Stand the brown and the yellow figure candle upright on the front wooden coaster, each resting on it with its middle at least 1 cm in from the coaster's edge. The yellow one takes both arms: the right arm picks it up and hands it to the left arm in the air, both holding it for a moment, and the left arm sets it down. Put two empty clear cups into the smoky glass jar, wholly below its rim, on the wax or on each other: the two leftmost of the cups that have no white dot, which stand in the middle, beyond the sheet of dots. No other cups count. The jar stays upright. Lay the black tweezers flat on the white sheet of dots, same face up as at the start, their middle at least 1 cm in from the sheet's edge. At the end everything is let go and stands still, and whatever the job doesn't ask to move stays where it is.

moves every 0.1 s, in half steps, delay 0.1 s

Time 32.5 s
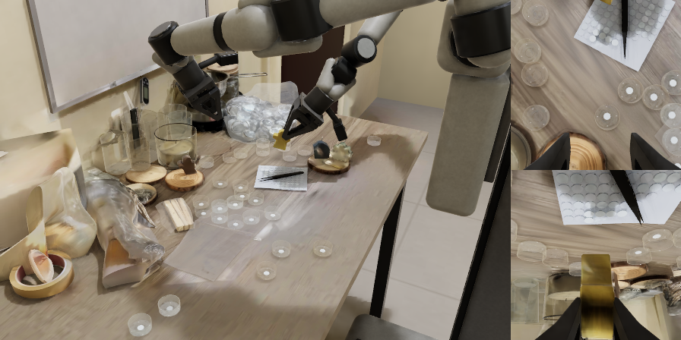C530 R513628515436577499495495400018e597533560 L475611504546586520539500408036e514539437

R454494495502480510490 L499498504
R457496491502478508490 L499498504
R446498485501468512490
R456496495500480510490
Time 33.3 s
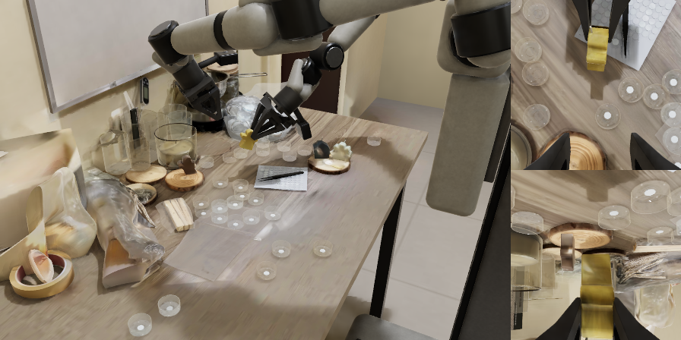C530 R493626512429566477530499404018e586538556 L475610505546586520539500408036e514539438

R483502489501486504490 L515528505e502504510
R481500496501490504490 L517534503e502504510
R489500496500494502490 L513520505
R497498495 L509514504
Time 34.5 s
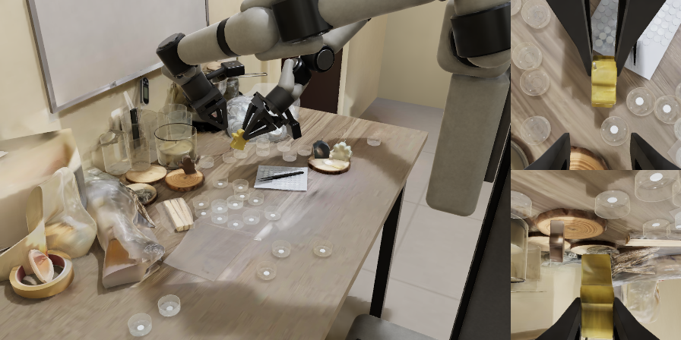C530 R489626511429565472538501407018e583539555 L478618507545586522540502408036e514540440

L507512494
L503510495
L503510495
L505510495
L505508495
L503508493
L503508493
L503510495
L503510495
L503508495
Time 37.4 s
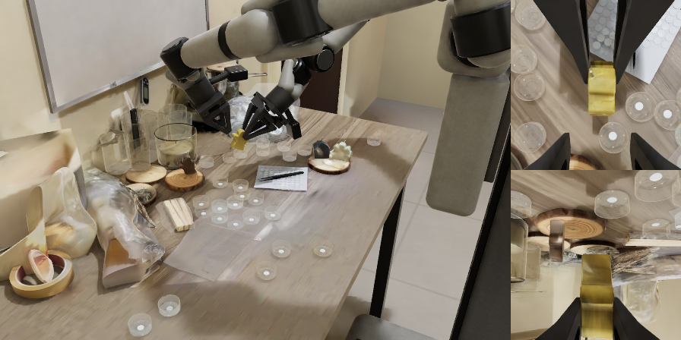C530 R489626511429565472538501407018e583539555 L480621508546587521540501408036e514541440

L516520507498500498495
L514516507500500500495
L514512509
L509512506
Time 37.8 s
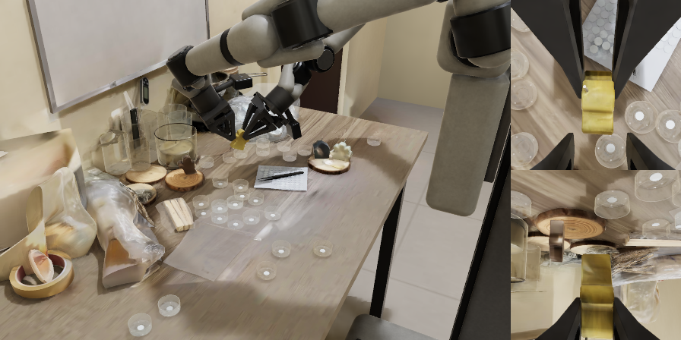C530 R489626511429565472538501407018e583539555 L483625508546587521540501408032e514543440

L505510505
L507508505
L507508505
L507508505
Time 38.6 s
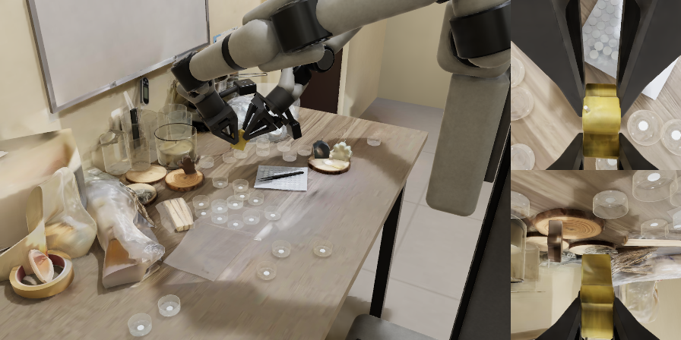C530 R489626511429565471538501408018e583539555 L485629509545587521540501408019e514544440

L503500504500500498492
L503498504500502500492
L505498505500502500492
L503498504
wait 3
R498500500500500500522
R498500500500500500522
R498500502500500500515
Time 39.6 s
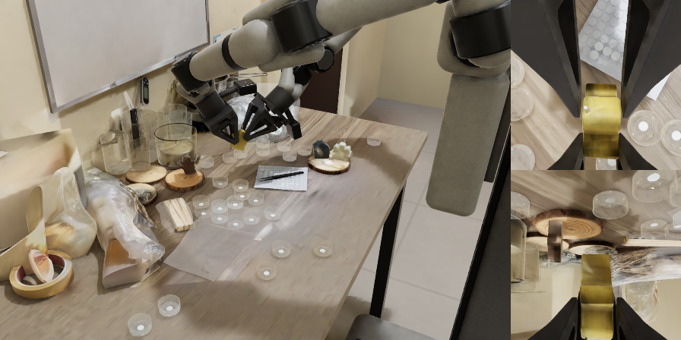C530 R489626511429565471538501408030e583540555 L485629509546587520540501408018e514544440

R498500500
hold
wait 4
R513486505
R529472512
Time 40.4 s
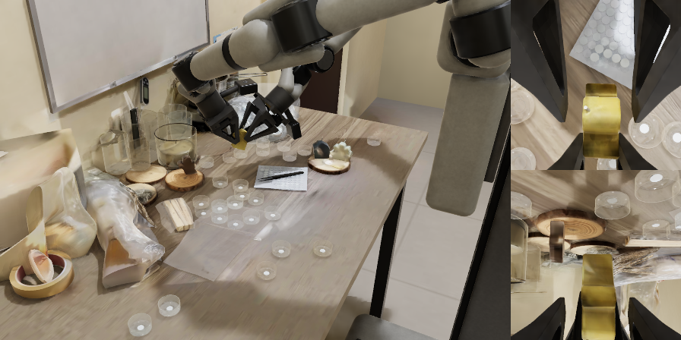C530 R489625511429565471538501408038e584539555 L485629510546587520539501408018e514544440

R545462521
R556468535
R565476537500512492500 L496502499502494498490
R566480541501520487500 L491502496504488497490
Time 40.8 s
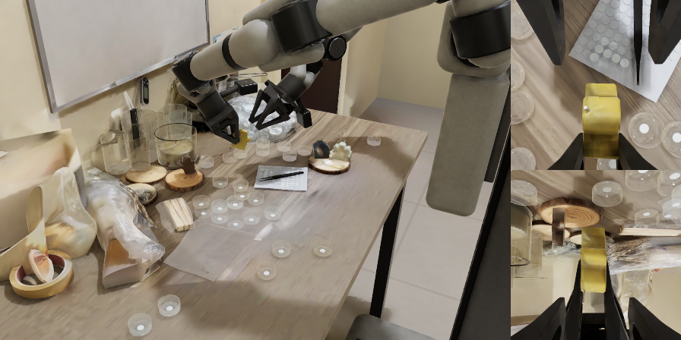C530 R497618514429564472538501407038e591532557 L485629510546587520539501408018e514544440

R552486532502518489500 L489502498505488497490
R552492536502518489500 L482504493507482496490
R565494537501522485500 L481506498509476494490
R567494539501522485500 L478504492507476496490
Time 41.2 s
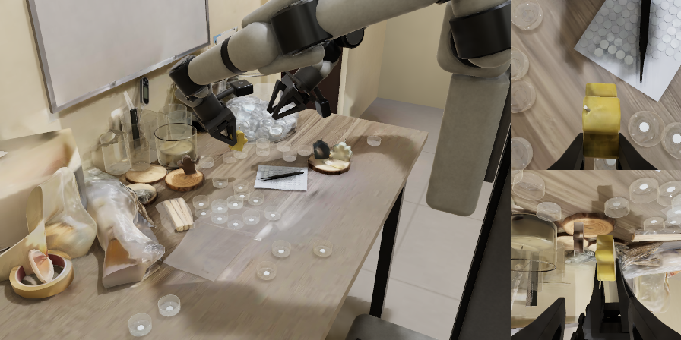C530 R508615519431569480527500404038e601525558 L483629508546585526548502412018e514545438

R564492540501522485500 L478504492509476496490
R565490539501524485500 L479504496511474496490
R565492537501522485500 L478508494509474494490
R565492537501522485500 L478506490509474494490
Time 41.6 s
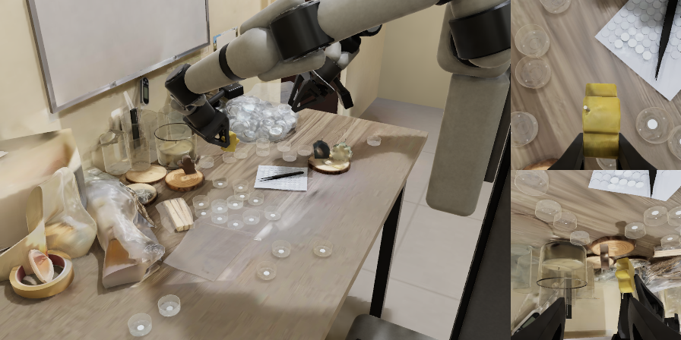C530 R520613526435576491512499401038e612519558 L479630507543582539562505421018e514545434

R567490539501524485500 L476504493509474496490
R565492536501522487500 L476504493509476496490
R565492536501522487500 L476506493509474494490
R569492535499522486500 L476506493511472494490
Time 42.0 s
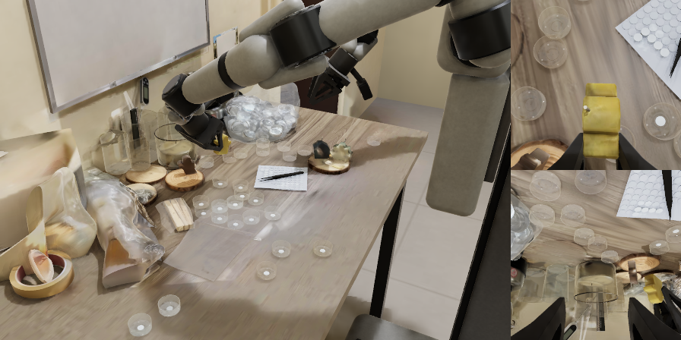C530 R532611534442581501497500400038e623514555 L474631505539578549574506433018e514547430

R559492528499520488500 L476502495509476496490
R548492525500518490500 L472502494509472496490
R546494517500514490500 L466500495513464495490
R533498511499510494500 L463502491513462493490
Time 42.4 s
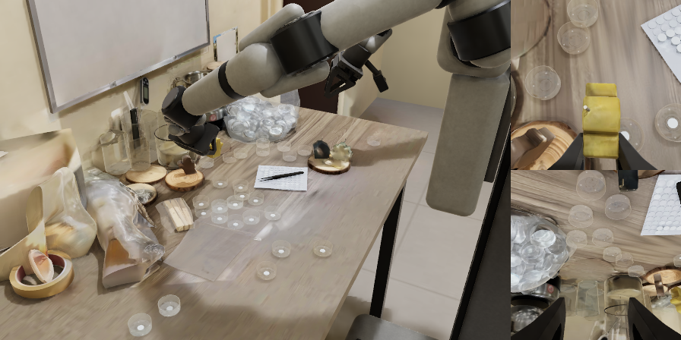C530 R542609539448585509485501401038e632512552 L470632504532573561585507448018e514548426

R515500503 L462506485513462493490
R507502496 L463504487513462493490
R507504494 L465504489513464493490
R507504494 L465504487513464493490
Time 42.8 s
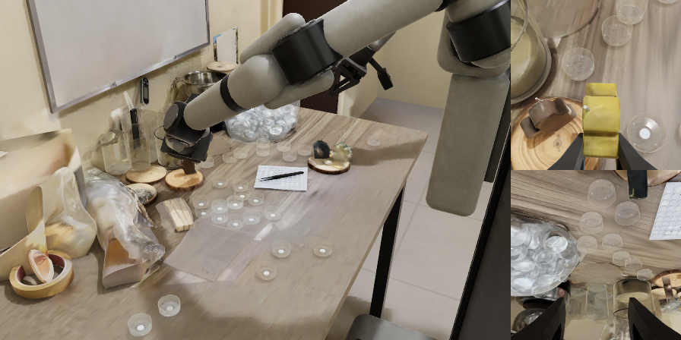C530 R544609541450586510483502402038e635512551 L464633501518566573596505471018e514550421

R507504494 L465504487513462493490e504520471
R507504494 L467510489511464494490e504524473
R507504494 L473516487511468494490
R505502497 L483516489507480494490
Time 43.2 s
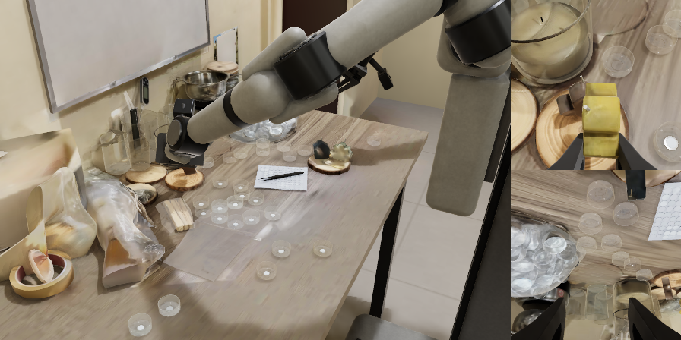C530 R544609540450586510483501402038e635512551 L458634500503559581600502495018e515553417

R504500499 L491514496502490500490
L488508501
L488508501
L493510504
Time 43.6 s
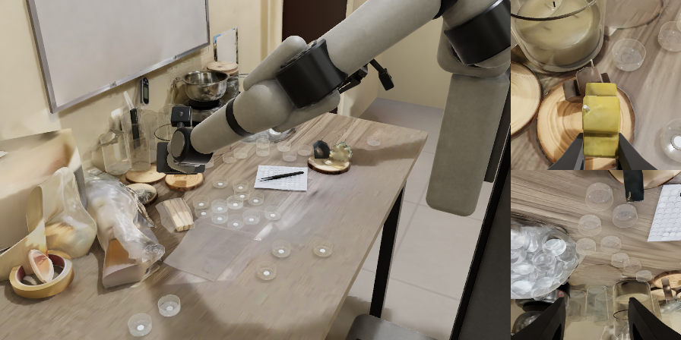C530 R545609540450586510482501402038e635512551 L457637499499557582600500501018e515556416

L495510503
L495508503
L495506503
L495508503
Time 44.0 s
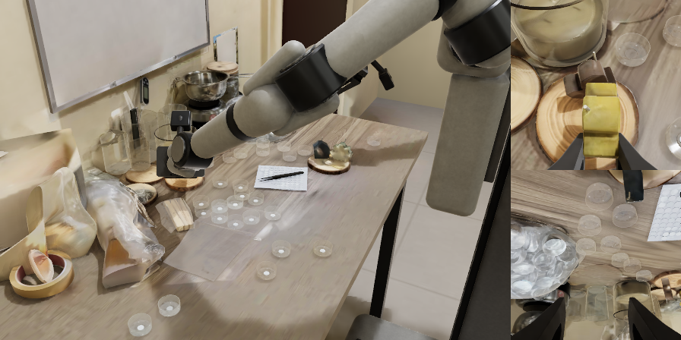C530 R545609540450586510482501402038e635512551 L456640499499557582600500502018e515558417

L495504503
L496500503
L497496505
L495496503
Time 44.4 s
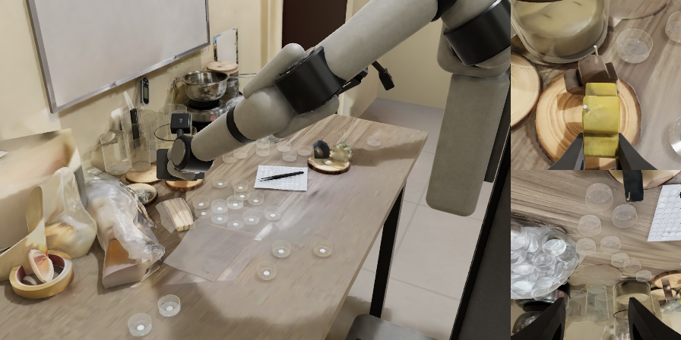C530 R545609540450586510482501402038e635512551 L456641498498557582600500502018e515559417

L496496503
L496496503
L496496503
L496496503
L496496503
L496498503
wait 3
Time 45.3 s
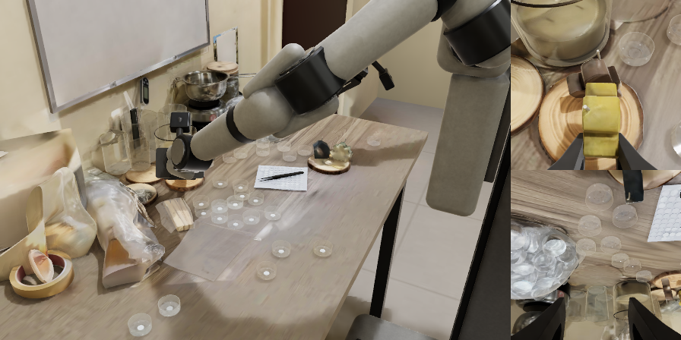C530 R545609540450586510482501402038e635512551 L456641499498557582600501502018e515559418

hold
L498510500
L496518501
L500524500
L502516502
L500512502
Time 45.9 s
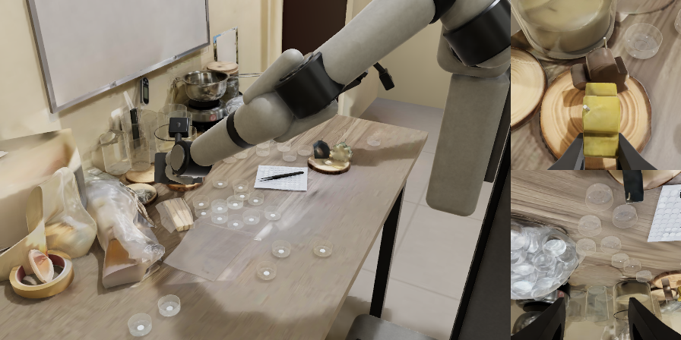C530 R545609540450586510482501402038e635512551 L455644499497557582600501502018e515561419

L498508502
L500510500
L502510500
L502510500
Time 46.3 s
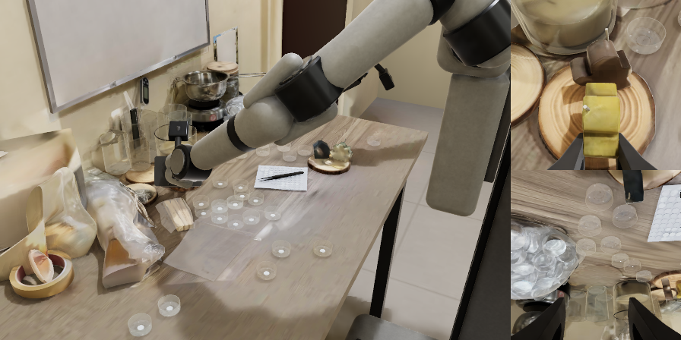C530 R545609540450586510482501402038e635512551 L454646499497557582600501502018e515563420

L502510502
L502508502
L502504502
hold
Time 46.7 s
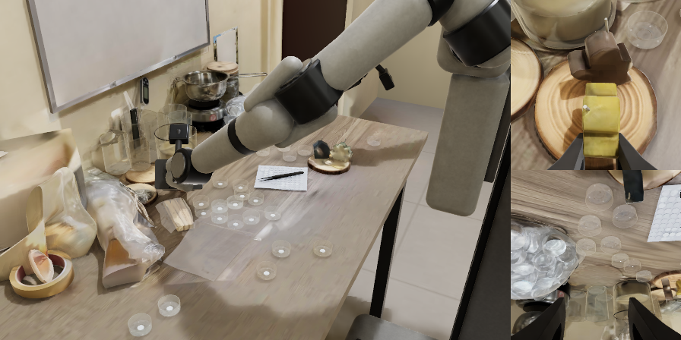C530 R545609540450586510482501402038e635512551 L455647499498557582600501502018e515564421

L500500500502502498515
L500500500502502498515
L500500500500500500512
hold
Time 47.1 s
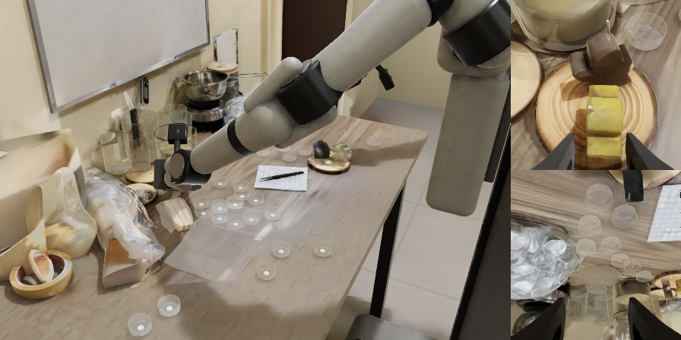C530 R545609540450586510482501402038e635512551 L454647499499556583600500502031e515564422

hold
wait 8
L501486484
L499470467
L497458464496502503500
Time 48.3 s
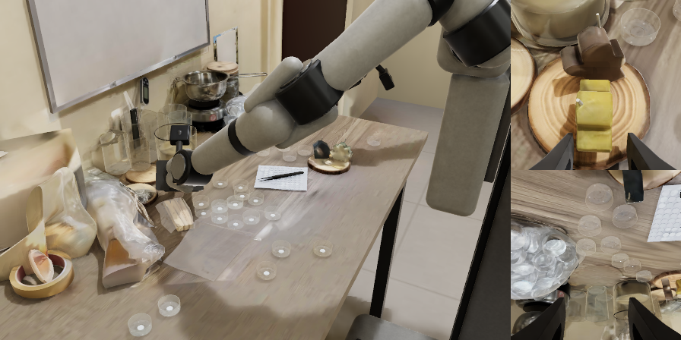C530 R545609540450586510482501402038e635512551 L456647497500557582600500501032e516563420

L493452469493504508500
L506460489488512513500
L513470501483518518500
L514472509480522521500
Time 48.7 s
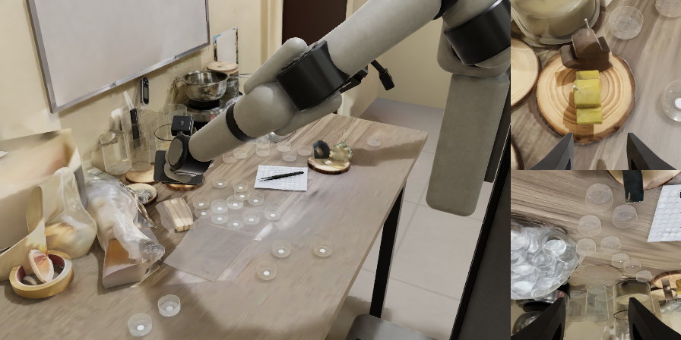C530 R545609540450586510482501402038e635512551 L457640492501563578600506494032e516555415

L515470513478524521500
L513470512478524521500
L513470514480524521500
L515474515480524521506
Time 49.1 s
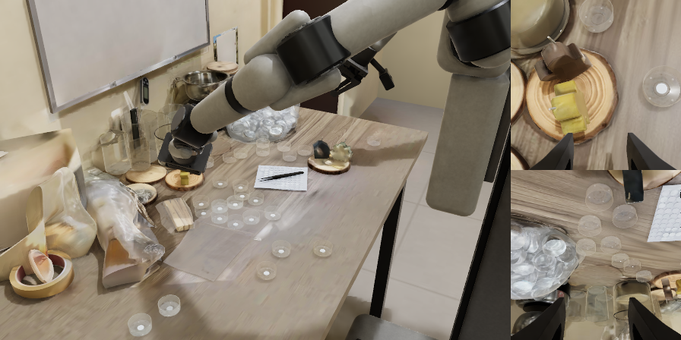C530 R545609540450586510482501402038e635512551 L461637493503574568596516478032e515547415

L517474523480524521506
L516476527480524521500
L514478528480524521500
L514482528480524521500
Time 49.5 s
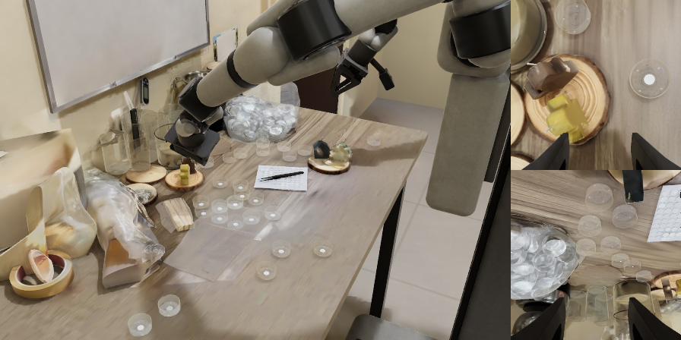C530 R545609540450586510482501402038e635512551 L464633495502585553587525457038e516540419

L514484528477526519500
L513486532477526519500
L513488532477526519500e500486529
L515494534477526519505e500492531
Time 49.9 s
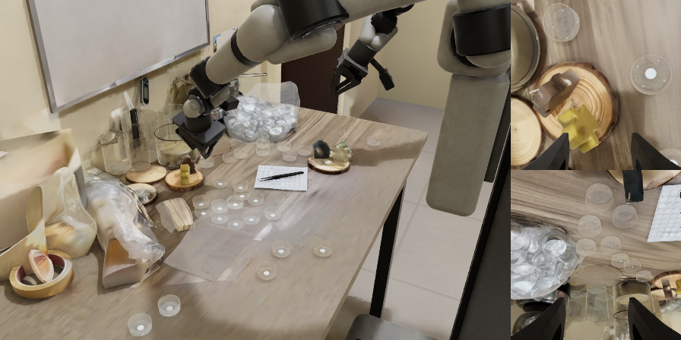C530 R545609540450586510482501402038e635512551 L465631500496592538574528439038e516535425

L514494536479524517505
L510494539479524517500
L508498537477526519500
L505502534475524519500
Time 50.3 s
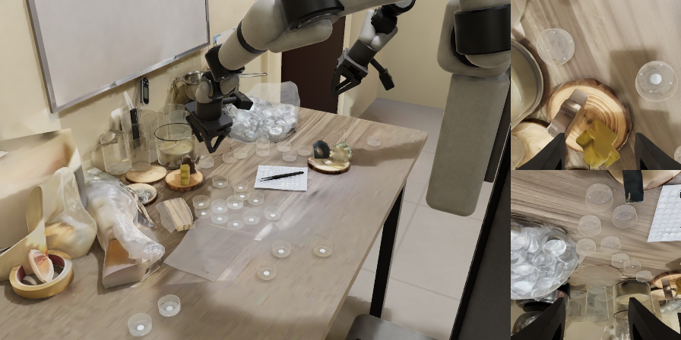C530 R545609540450586510482501402038e635512551 L468631506491596527560527425042e516533431

L502500530475522519500
L503500534477524519505
L503500536477524519505
L503502534475524519500
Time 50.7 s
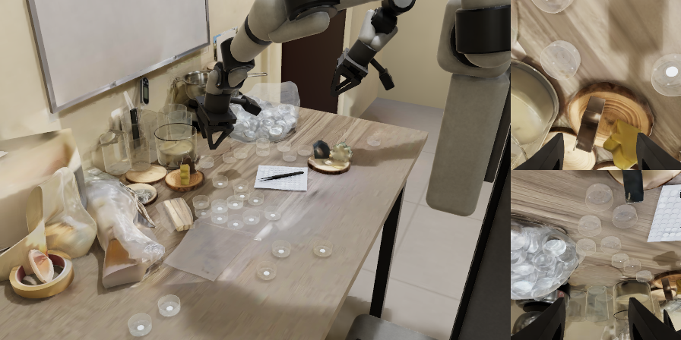C530 R545609540450586510482501402038e635512551 L469632513479597512540520411045e517533442

L505500534475524519500
L505502534477524519500
L503504532477522519500
L500514531481518516500
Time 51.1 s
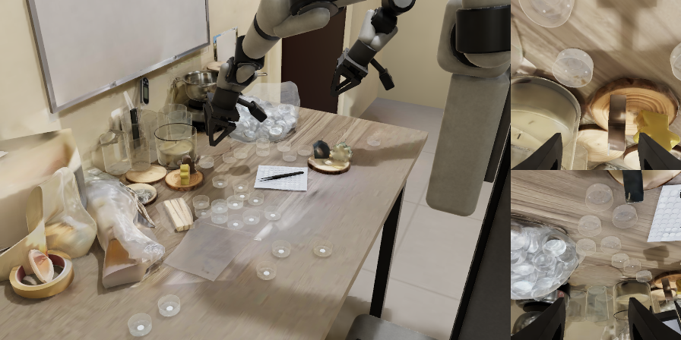C530 R545609540450586510482501402038e635512551 L469633519466594501522509403046e520534452

L500520529484514512500
L504526520487510507500
L506528509492504502500
L503524504
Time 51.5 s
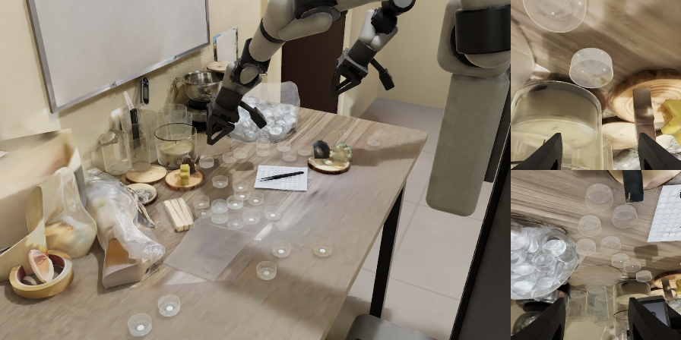C530 R545609540450586510482501402038e635512551 L467635524458590497512502401046e522538460

L500518500
L500514502
L503514505
L503512505
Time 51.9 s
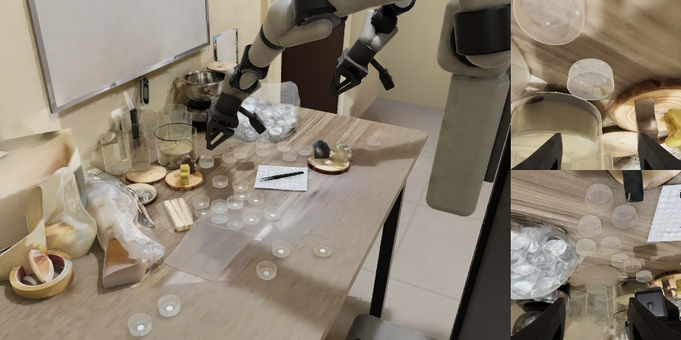C530 R545609540450586510482501402038e635512551 L467639524457590495512501401046e523541461

L504512507
L502510508
L503506505
L505502505
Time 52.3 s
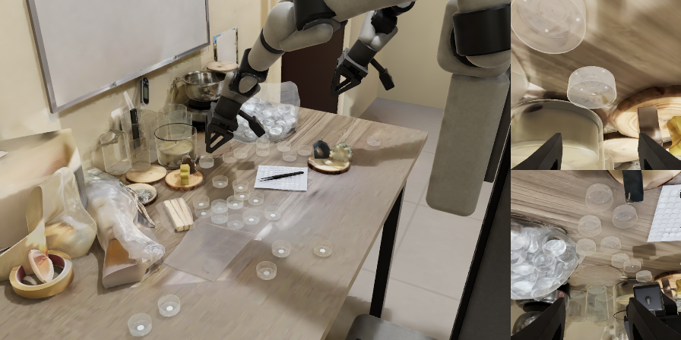C530 R545609540450586510482501402038e635512551 L466641524457590495513500401046e523542462

L503500505
L503500505
L503500505
L503500504
L503500504
hold
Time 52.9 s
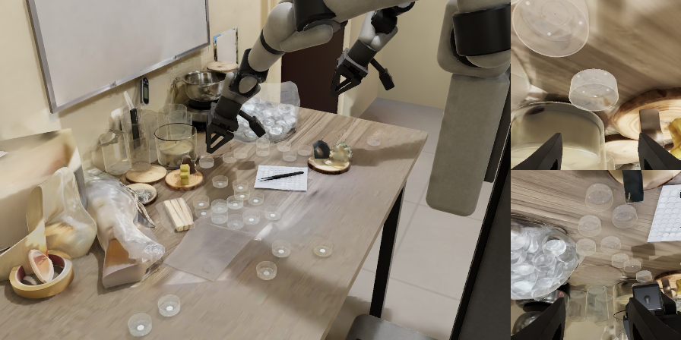C530 R545609540450586510482501402038e635512551 L467641525458590495512500401046e523543462

hold
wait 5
Le485514477
Le473530457
L499506488e470542445
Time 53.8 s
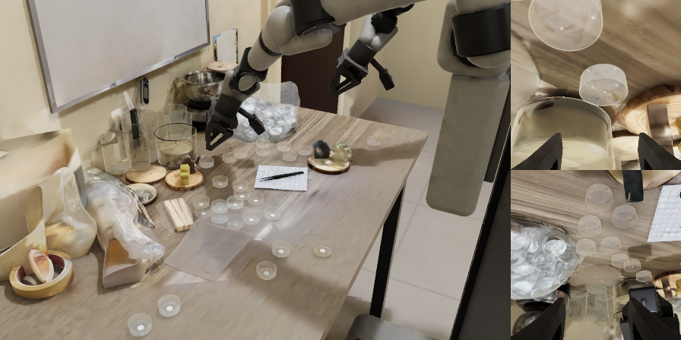C530 R545609540450586510482501402038e635512551 L467639527457590496512501401046e522545460

L497514478e474552444
L498512482e479556449
L503512487e486560454
L506514489e493564458
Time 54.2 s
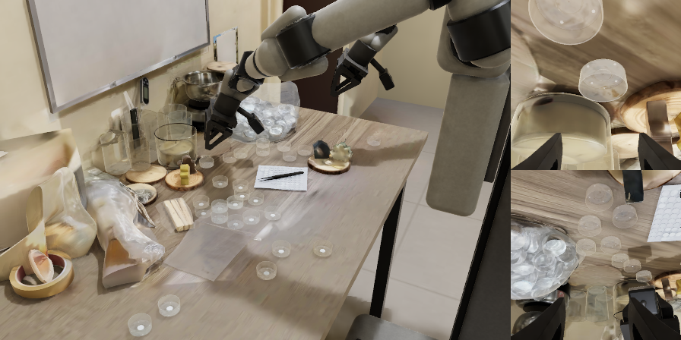C530 R545609540450586510482501402038e635512551 L466639526457590496513501401046e517555451

L504512489e498566462
L503512487e505568466
L506512491e510568471
L509512492e516570478
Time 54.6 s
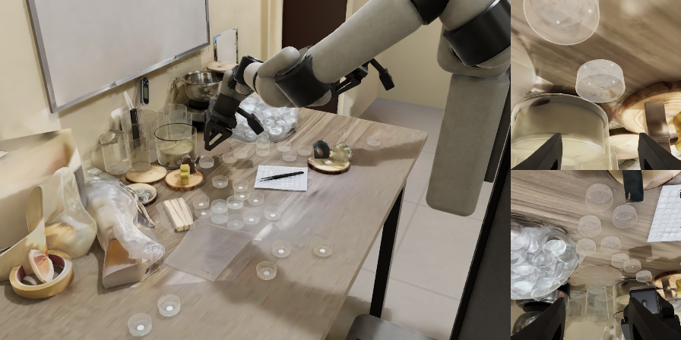C530 R545609540450586510482501402038e635512551 L466640525457590495513501401046e517568445

L509512494e521570485
L507510496e527568492
L513508501e533568499
L514504507e538566506
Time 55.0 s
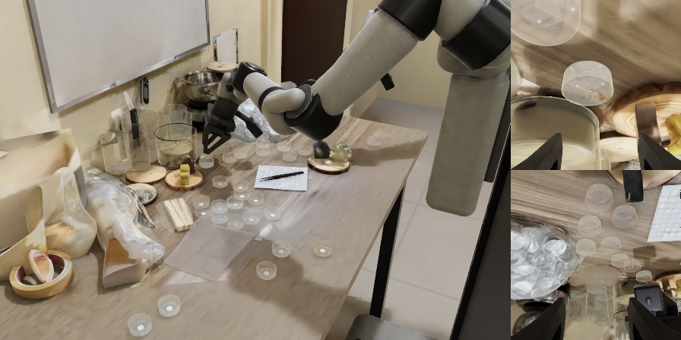C530 R545609540450586510482501402038e635512551 L465641523458590494514500401046e521582442

L512504508e542562514
L511504506e535546513
L511504506
L508498507
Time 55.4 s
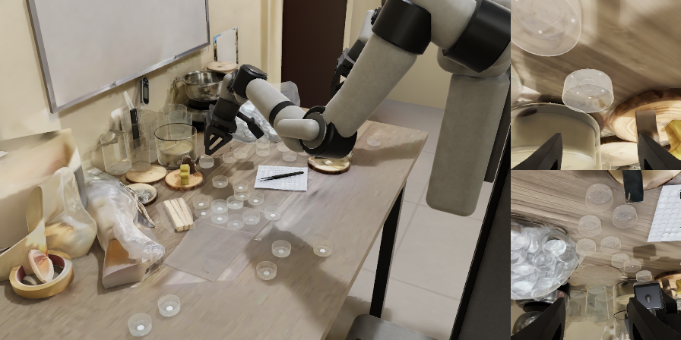C530 R545609540450586510482501402038e635512551 L466642524459591494513499401046e528592445

L501494504
L500494502
L498494502
L500494502
L500494502
L500494502
L498494502
L500496502
L500496500
L498496502
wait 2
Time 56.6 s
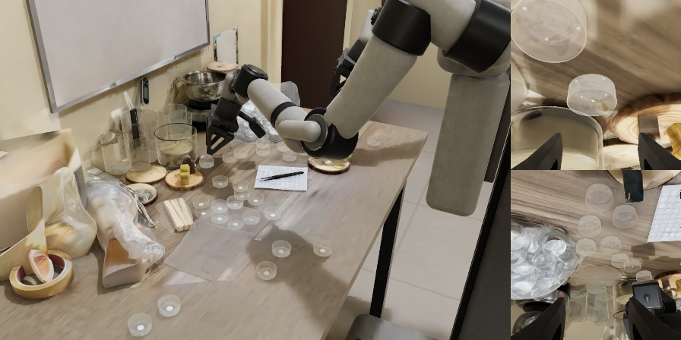C530 R545609540450586510482501402038e635512551 L467642524459591494513500401046e528593445

L498496500
L491516506502502500508
L483536508500500500508
L489546506
L495538507
L498522509
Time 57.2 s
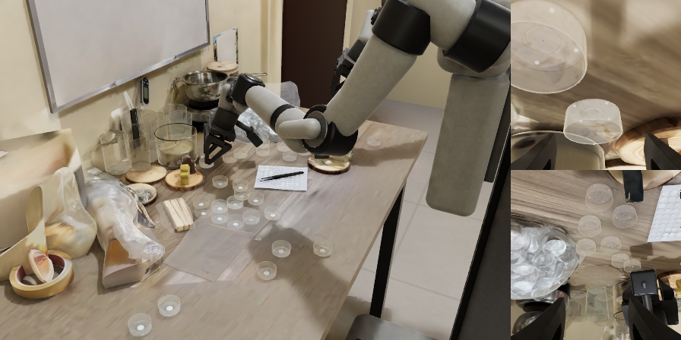C530 R545609540450586510482501402038e635512551 L465649525459591494513499401053e529592448

L499516506
L499508504
L501502504
L499500504502502502475
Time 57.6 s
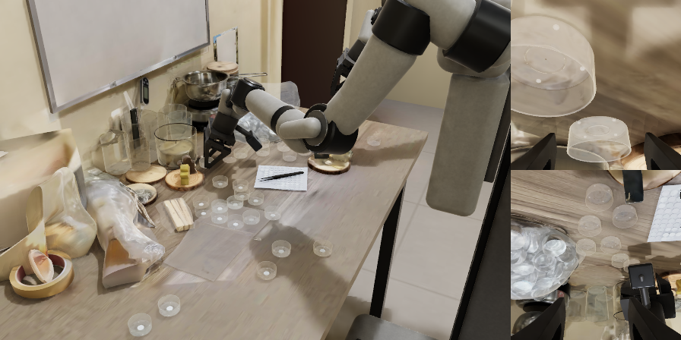C530 R545609540450586510482501402038e635512551 L465652525459591494513499401053e529592449

L499500504502502502475
L498500502502500502488
L500500502502500500494
L500500502502500500494
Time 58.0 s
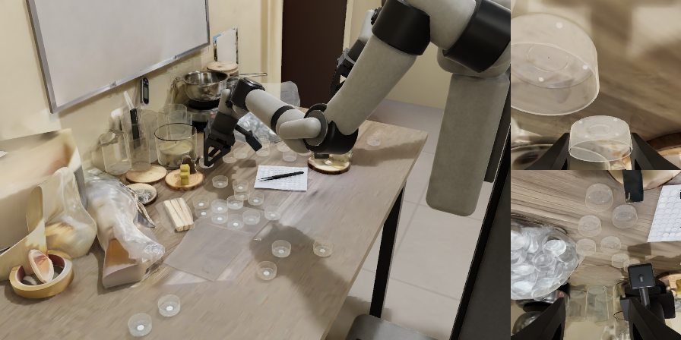C530 R545609540450586510482501402038e635512551 L465652525459591495513500401036e529592448

L500502502502500500494
L500502502500500500504
hold
L502476502
L504450501
L504424501504500501500
L502412500504498501500e478480472
L489400496509490504500e474474475
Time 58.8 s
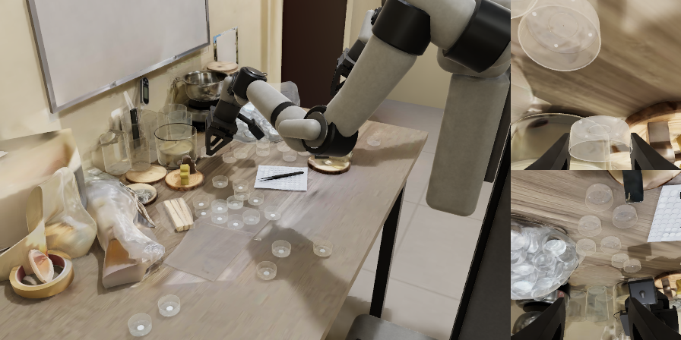C530 R545609540450586510482501402038e635512551 L466642526459591495514501401036e528592447

L477390499514482507500
L459428509515484505500
L435468514515486503500
L430488517513486501500e479456529
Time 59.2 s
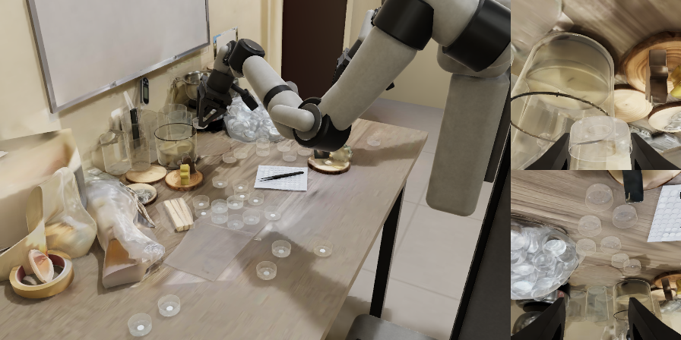C530 R545609540450586510482501402038e635512551 L460624526456590500523511403036e524587445

L461490516509492502500e483464518
L459486521509494504500
L458498525511496504500
L453500518509492502500
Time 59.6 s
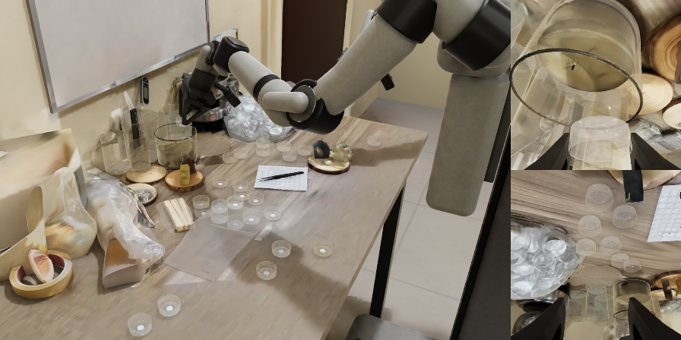C530 R545609540450586510482501402038e635512551 L450624529456590502529517406036e522581450

L458498513507492503500
L469492517507496503500
L485498515507500503500
L491506508
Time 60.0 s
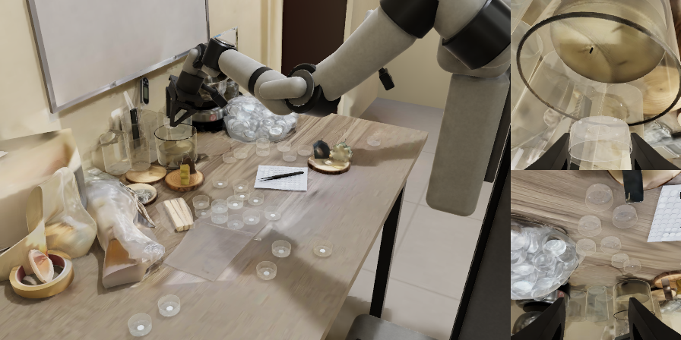C530 R545609540450586510482501402038e635512551 L443626531455589503533520408036e521577456

L495512503
L495512503
L495508505
L495504505
